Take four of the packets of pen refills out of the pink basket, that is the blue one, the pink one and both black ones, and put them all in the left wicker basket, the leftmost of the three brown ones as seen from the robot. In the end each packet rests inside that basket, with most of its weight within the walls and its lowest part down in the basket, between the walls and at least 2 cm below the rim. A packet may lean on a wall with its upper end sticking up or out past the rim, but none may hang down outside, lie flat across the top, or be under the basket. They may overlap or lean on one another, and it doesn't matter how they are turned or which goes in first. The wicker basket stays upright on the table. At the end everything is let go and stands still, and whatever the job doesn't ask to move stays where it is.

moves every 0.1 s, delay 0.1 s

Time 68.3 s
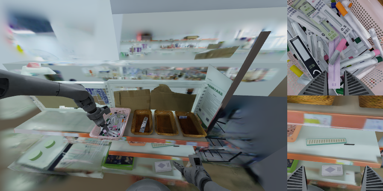C532 R562678320500576564600499502119e553584187 L418651368509599513573503432033e396506301 E500530

L500502504
L500502504
L501502504
L501502505
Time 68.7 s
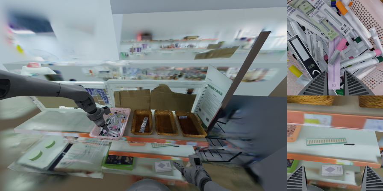C532 R562678320500576564600499502119e553584187 L418652368509599513573503432033e397507301 E500530

L501503505
L501503504
L501502503
L500500500
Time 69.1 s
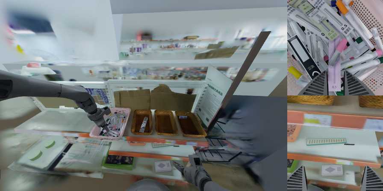C532 R562678320500576564600499502119e553584187 L418653368508599513573503432033e397507302 E500530

hold
hold
hold
hold
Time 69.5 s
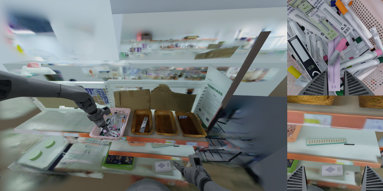C532 R562678320500576564600499502119e553584187 L418653368509599513573503432033e397507302 E500530

L500500502500500500495
L500500501500500500495
L500500501500500500492
L501500500500500500492
L501500500500500500492
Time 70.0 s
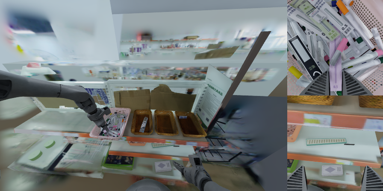C532 R562678320500576564600499502119e553584187 L418653368508599514573503432025e397507302 E500530

L501500500499500500492
L501500500499500500492
L500500500500500500495
L500500499500500500495
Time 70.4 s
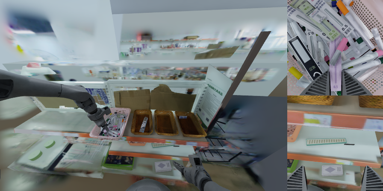C532 R562678320500576564600499502119e553584187 L418653368508599513573503432023e397507302 E500530

L502498496501498503506
L503496494502496507500
L503494492506499512500
L501494494509502515500
